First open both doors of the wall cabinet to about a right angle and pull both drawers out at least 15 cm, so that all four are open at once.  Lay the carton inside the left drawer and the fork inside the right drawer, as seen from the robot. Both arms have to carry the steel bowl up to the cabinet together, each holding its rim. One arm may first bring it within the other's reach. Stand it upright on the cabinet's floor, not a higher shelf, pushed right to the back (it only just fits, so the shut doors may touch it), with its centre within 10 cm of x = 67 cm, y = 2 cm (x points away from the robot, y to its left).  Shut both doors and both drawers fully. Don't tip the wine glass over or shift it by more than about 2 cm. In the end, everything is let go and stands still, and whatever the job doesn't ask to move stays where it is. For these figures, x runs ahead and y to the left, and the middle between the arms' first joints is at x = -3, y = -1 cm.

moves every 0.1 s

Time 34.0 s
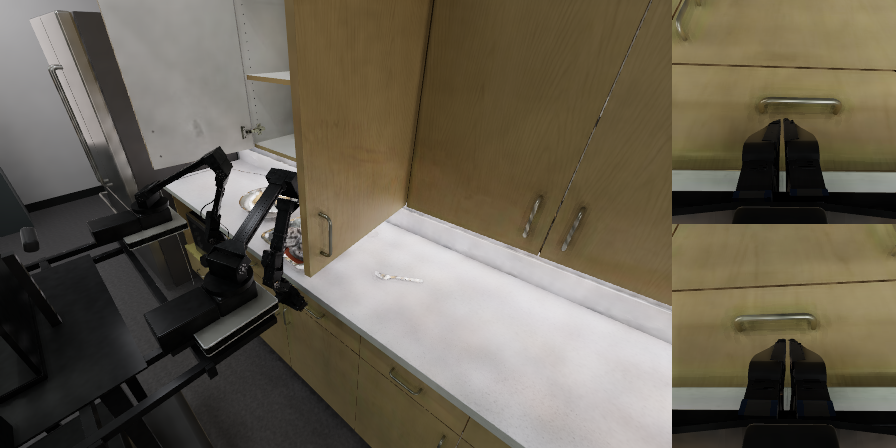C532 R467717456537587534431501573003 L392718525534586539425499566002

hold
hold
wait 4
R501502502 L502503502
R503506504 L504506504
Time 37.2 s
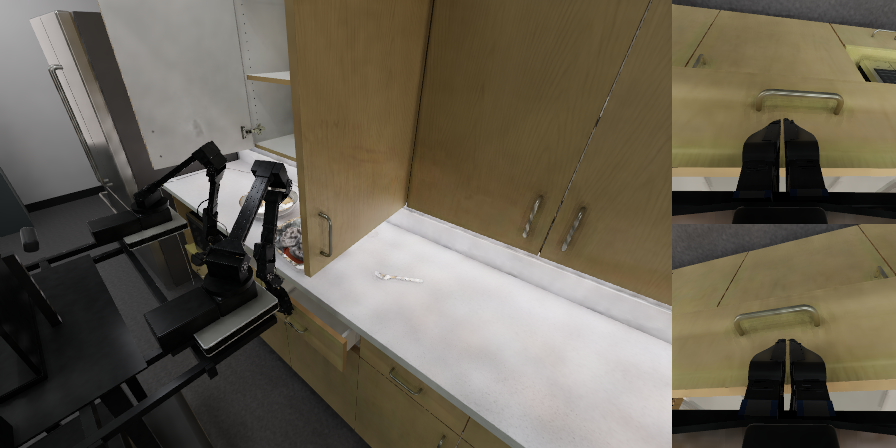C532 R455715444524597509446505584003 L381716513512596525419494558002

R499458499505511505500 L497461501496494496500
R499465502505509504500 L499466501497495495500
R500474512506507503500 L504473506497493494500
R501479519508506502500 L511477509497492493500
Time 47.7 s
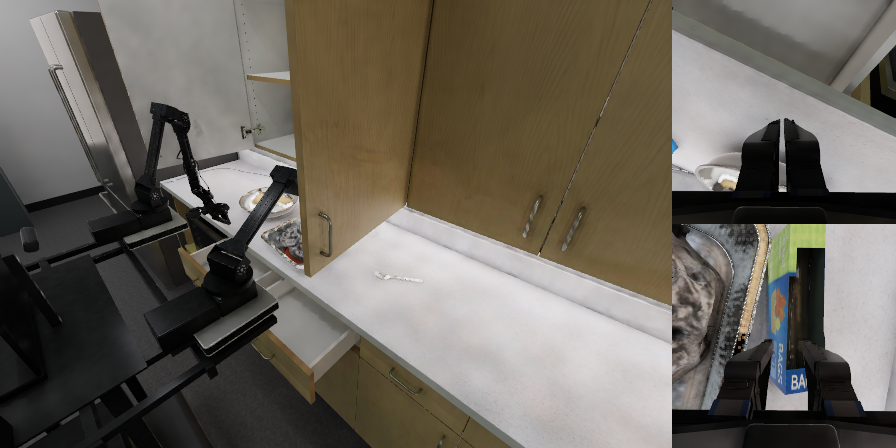C532 R491676551481584551552465578028 L372687553538591515413529540003

R509491506 L501495510503501499500
R506492506501501498500 L501494508503501499500
R506490506502502499500 L501495507
R505486507503502499500 L501496505
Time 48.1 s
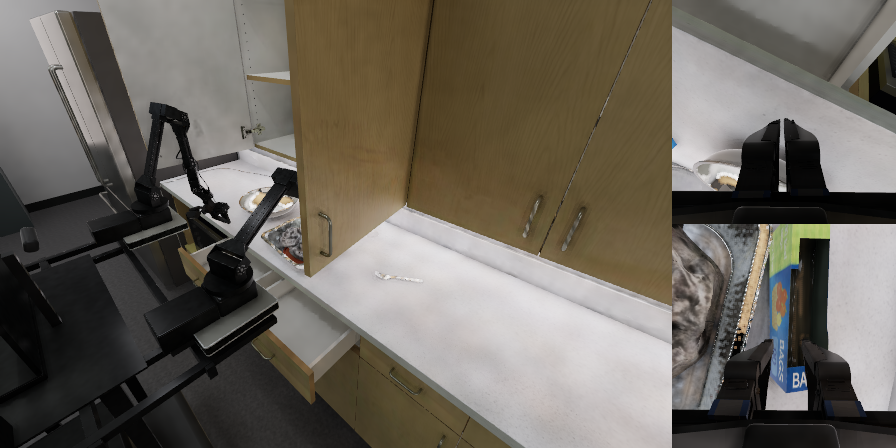C532 R492678550482585549552466579028 L372687554538591516413529541003

R505486507503502499500 L502496503
R504486507503501499500 L502496504
R504485507503501499500 L503496504
R503485507503501499500 L502497503
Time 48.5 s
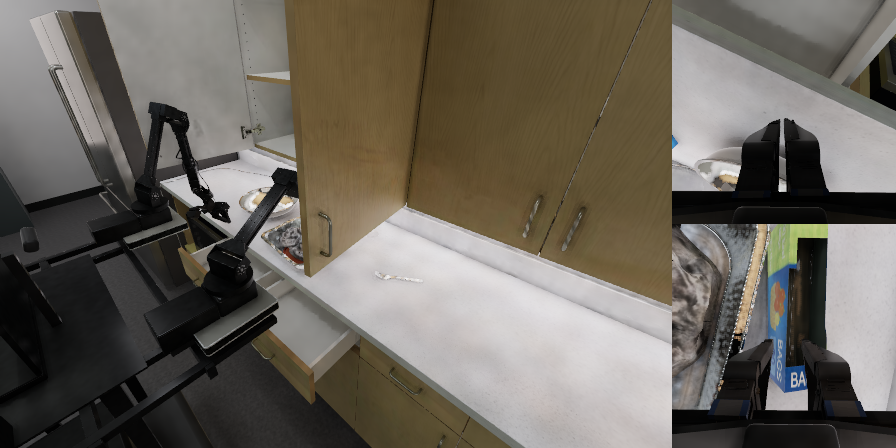C532 R492678551482585549552466578028 L372686554539591517414529541003

R503486506503501500500 L501498502
R502487505 L501498501
R502489504
R503489503
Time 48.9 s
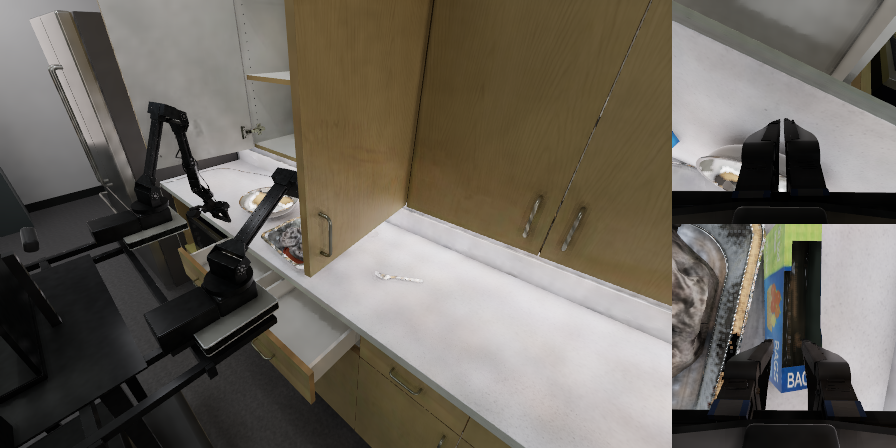C532 R492677552482585550553465577028 L372686555539590518414529542003

R502492502
R501495502
R501498500
hold
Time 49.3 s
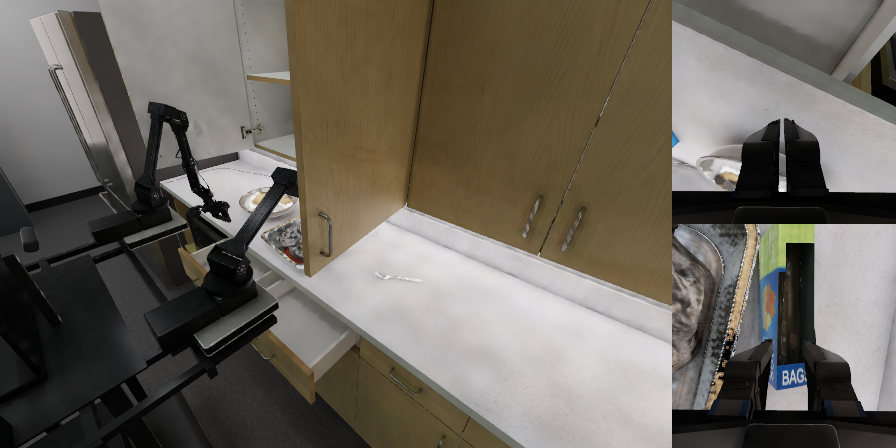C532 R493675552483584551553464577028 L372686555539590518414529542003

hold
hold
R498502499
hold
hold
R498502499
R499502499
R498502500
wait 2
R500502499499502501538
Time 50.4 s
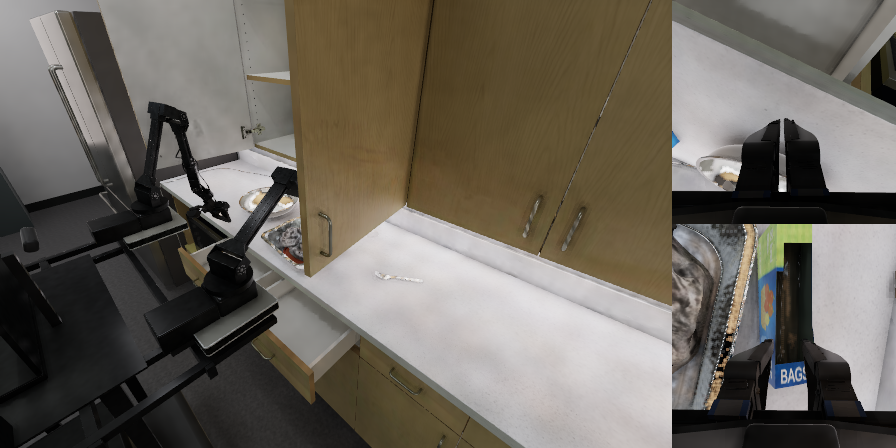C532 R493674552483584552553464577035 L372686555539590518414529542003

R498502500499504502538
R498504499499509505524
R496505500499513507505
R496503500499516509500
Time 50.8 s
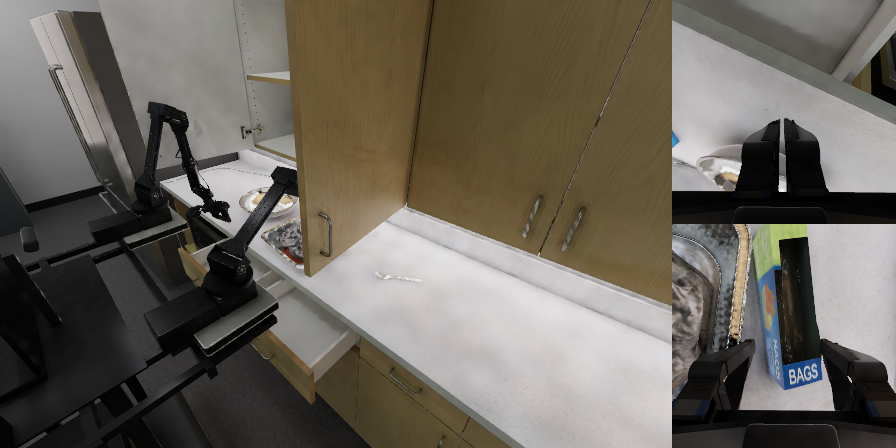C532 R493676552484584552564468570065 L372686555539590518414529542003

R494501501499518511500
R492501501498519512500
R492499501498519512500
R492498502499518511500
